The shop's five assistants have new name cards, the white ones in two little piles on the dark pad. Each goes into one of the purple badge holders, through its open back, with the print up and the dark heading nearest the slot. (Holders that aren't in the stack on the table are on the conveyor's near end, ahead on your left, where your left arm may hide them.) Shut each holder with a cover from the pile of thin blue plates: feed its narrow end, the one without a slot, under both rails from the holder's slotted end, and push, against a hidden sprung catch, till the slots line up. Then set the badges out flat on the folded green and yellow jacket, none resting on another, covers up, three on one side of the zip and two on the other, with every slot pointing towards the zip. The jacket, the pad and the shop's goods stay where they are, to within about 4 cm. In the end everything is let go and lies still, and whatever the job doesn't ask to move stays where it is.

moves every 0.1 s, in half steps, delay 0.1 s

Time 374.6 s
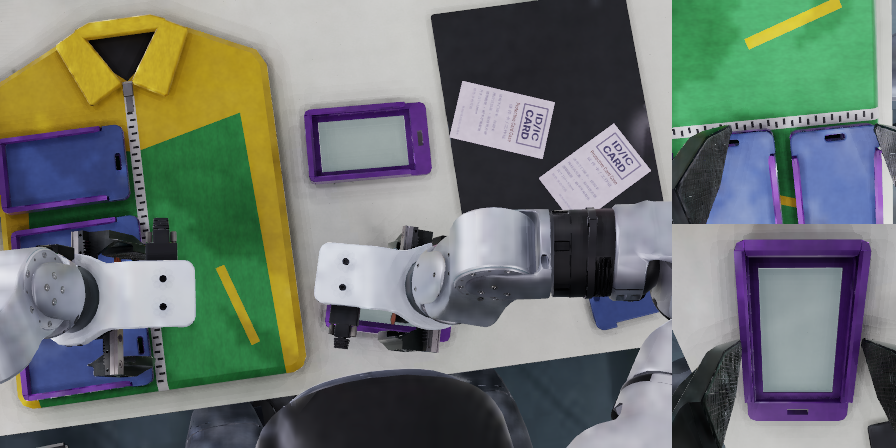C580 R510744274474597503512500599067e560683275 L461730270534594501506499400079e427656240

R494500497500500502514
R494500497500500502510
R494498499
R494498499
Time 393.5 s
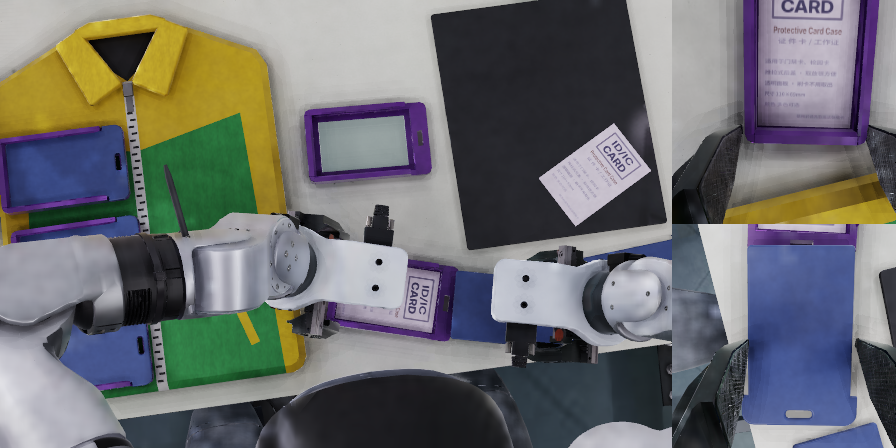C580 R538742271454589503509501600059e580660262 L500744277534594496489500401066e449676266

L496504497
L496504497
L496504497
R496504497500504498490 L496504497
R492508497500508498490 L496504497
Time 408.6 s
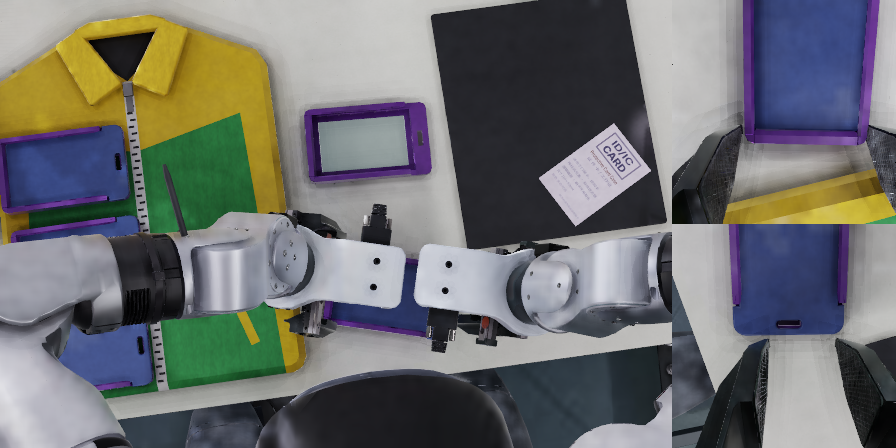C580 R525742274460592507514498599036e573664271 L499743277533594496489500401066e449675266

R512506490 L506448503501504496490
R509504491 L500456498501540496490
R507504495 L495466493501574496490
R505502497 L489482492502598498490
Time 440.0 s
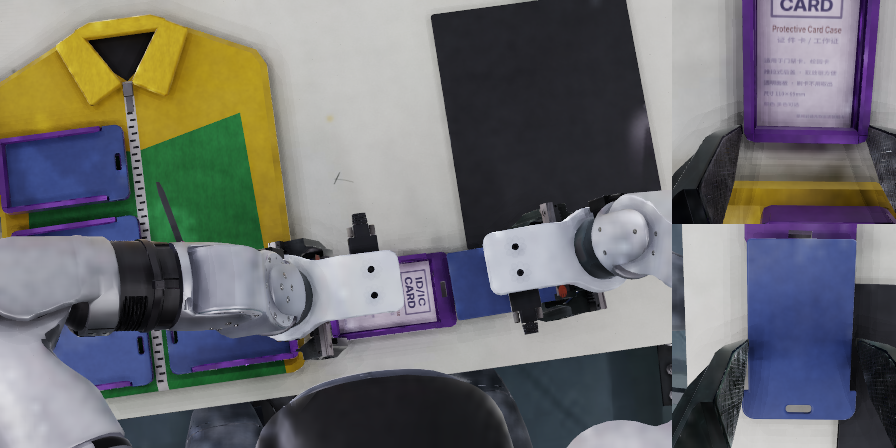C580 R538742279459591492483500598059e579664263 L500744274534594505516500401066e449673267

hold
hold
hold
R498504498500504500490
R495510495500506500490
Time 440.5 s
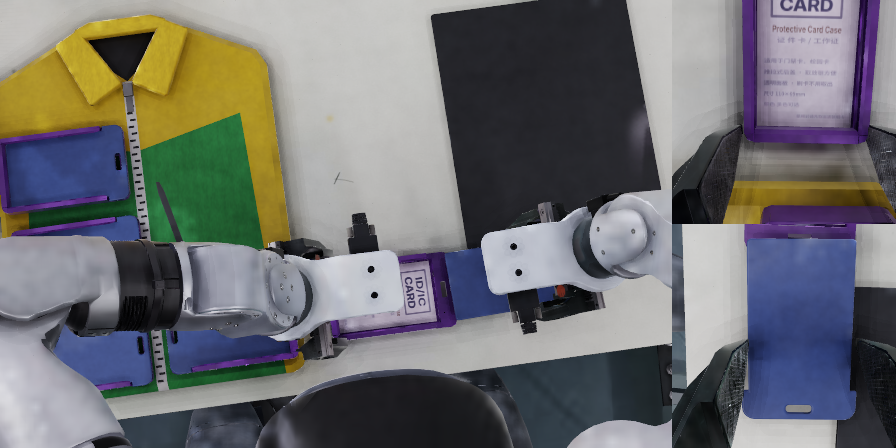C580 R538742279459591493483500598059e579664264 L500744274534594505516500401066e449673267

R493510495500506500490
R489510492
R487508492
R489508492
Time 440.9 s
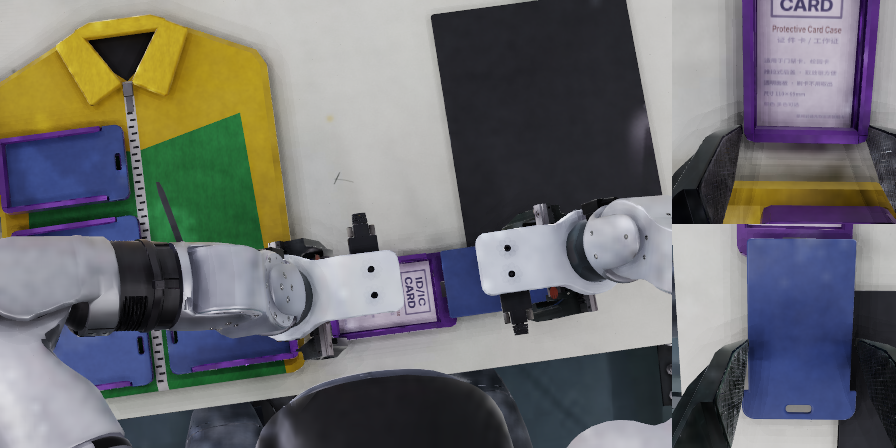C580 R536743279459591495485499599059e579665264 L500744274534594505516500401066e449673267

R489504492
R487502494
R489502492
R486502496
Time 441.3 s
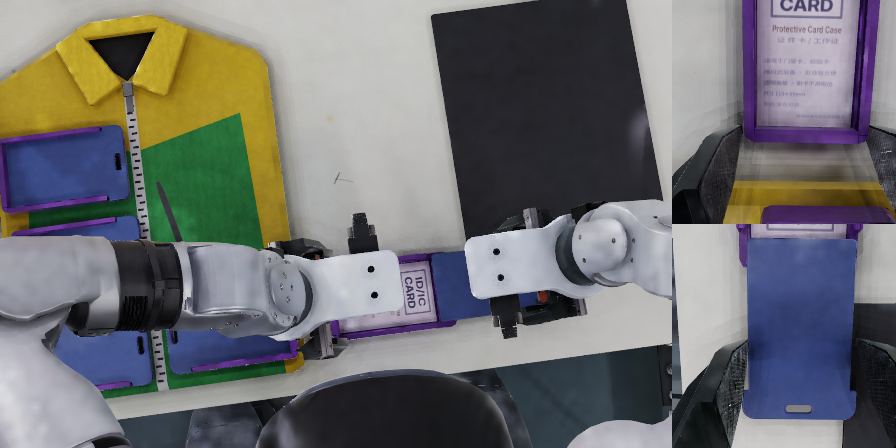C580 R535744278459591494485499599059e578665265 L500744274534594505516500401066e449673267

R484500496
R486500496
R486500496
R482500496
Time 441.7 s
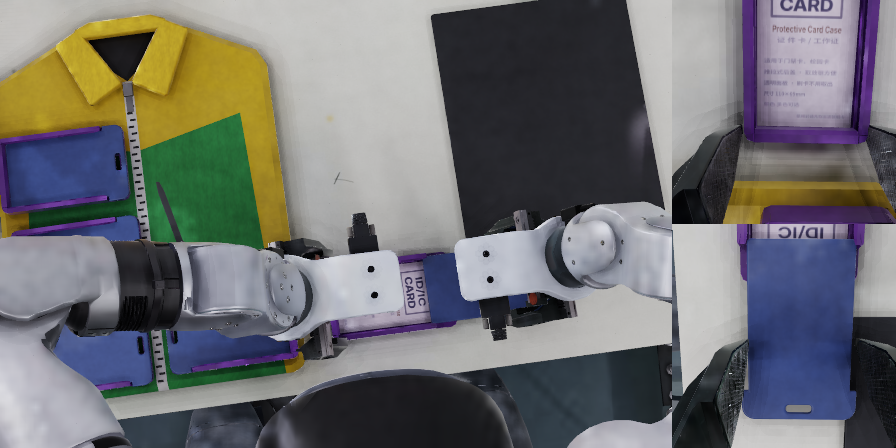C580 R533744278459591494485500599059e577666266 L500744274534594505516500401066e449673267

R482500496
R484500496
R482500498
R484498498
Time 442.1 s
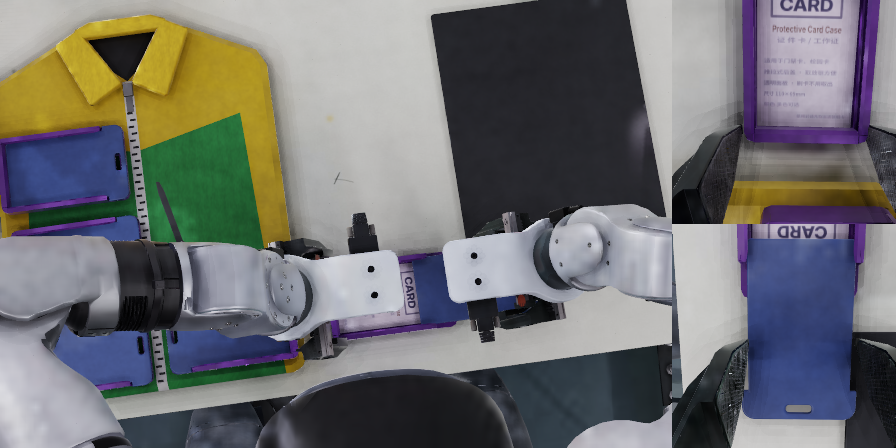C580 R530744277459591494485500599059e576667267 L500744274534594505516500401066e449673267

R484498496
R482498496
R482500496
R482500498
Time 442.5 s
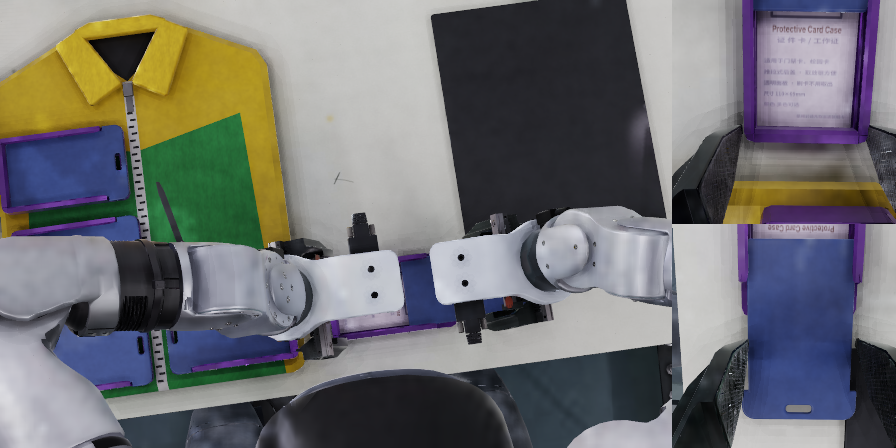C580 R528744277459591494485500599059e575668268 L500744274534594505516500401066e449673267

R482500498
R484498496
R484498496
R482498498
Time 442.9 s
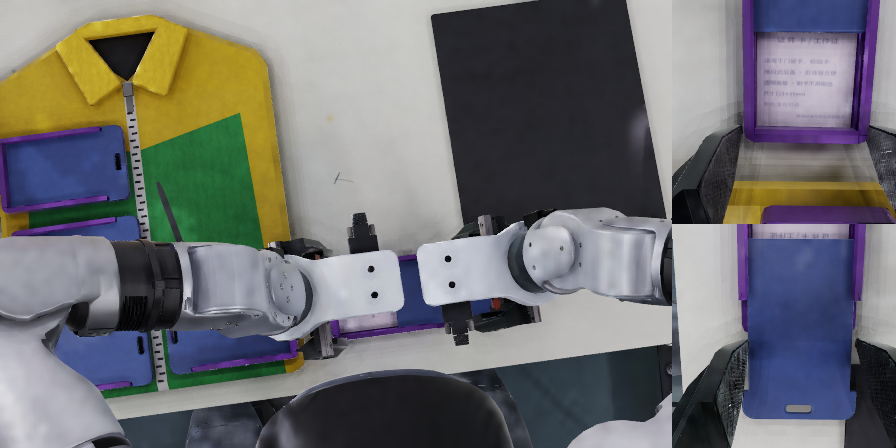C580 R525744277459591494486500599059e574669269 L500744274534594505516500401066e449673267

R482500498
R488500496500500502514
R494498497500500502509
R496498497500500502505
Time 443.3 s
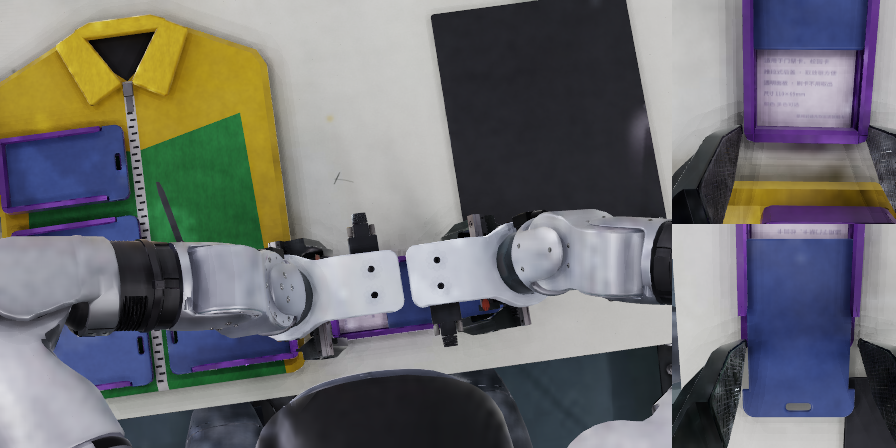C580 R523744276459591495486499599065e573669270 L500744274534594505516500401066e449673267

hold
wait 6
R504494501499500496500
R508488501499500490500
R536490505501500490500
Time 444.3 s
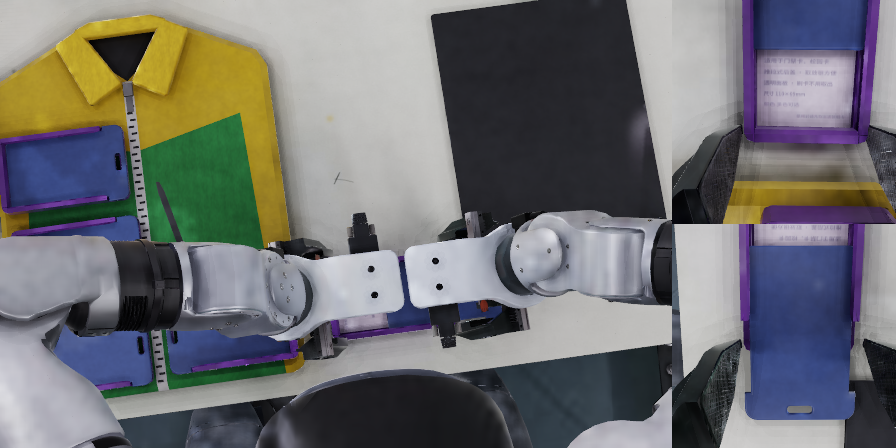C580 R523743276459591494486500599068e574669270 L500744274534594505516500401066e449673267

R560498506
R573502510
R574504508
R552506505500498500463
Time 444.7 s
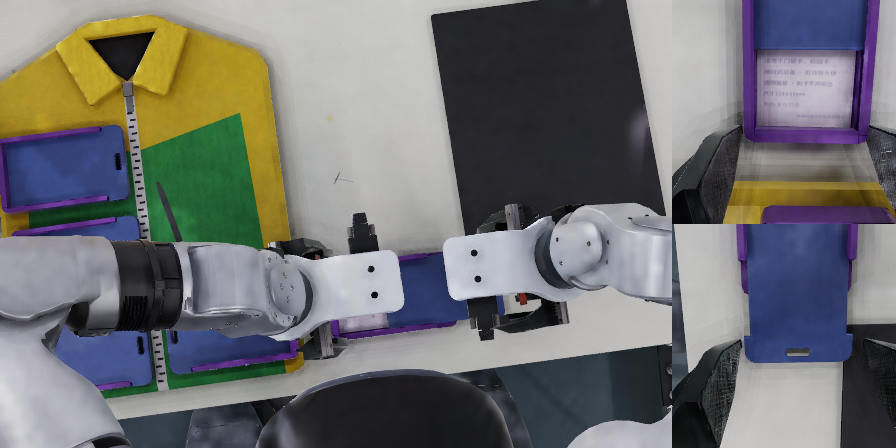C580 R533742278461592495487500599068e577665266 L500744274534594505516500401066e449673267

R528510502500498500463
R508514499498498500477
R506516499498498498495
R500514498
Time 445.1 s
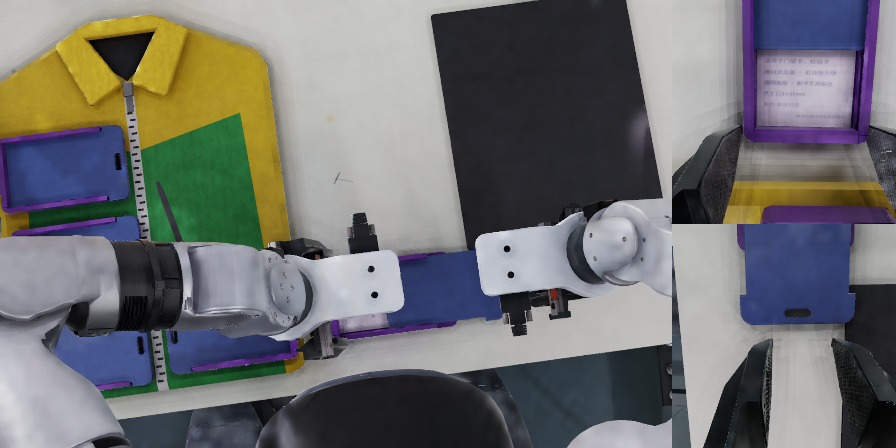C580 R537743279461592495487499599032e579664264 L500744274534594505516500401066e449673267

R498512498
R500510498
R506508499
R508506499
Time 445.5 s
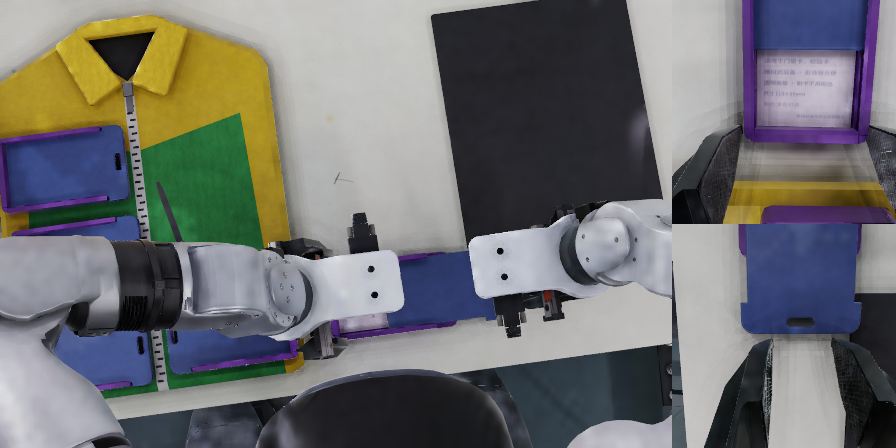C580 R536744278460592494486500599032e578665265 L500744274534594505516500401066e449673267

R506504499
R506504499
R506504499
R504504499
R502504498
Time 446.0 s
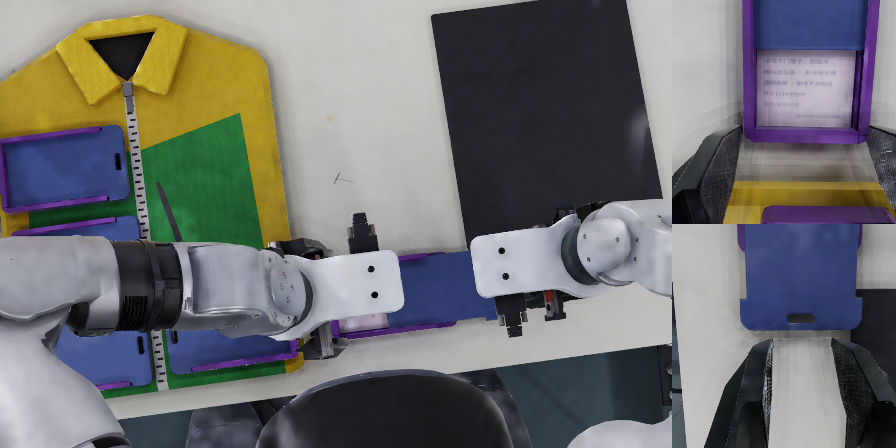C580 R537744278461592494486500599032e578665265 L500744274534594505516500401066e449673267

hold
hold
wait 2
R492500499
R486500498
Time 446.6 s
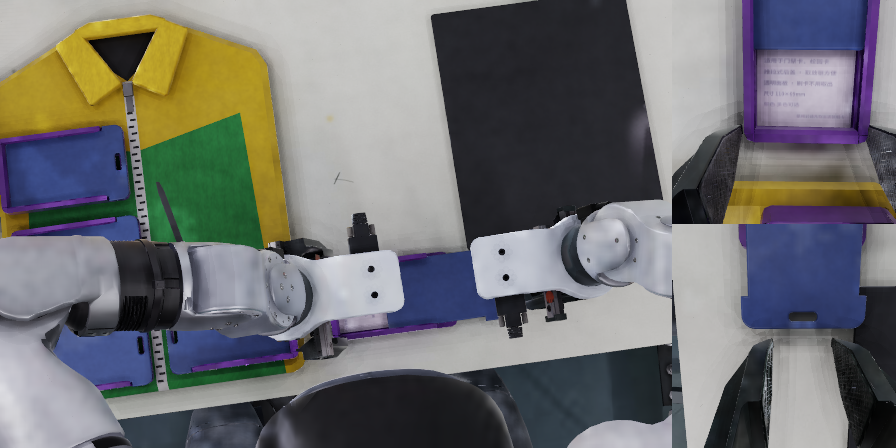C580 R537745278462592494486500599032e578666265 L500744274534594505516500401066e449673267

R478498497
R474496498
R474494500
R474494500
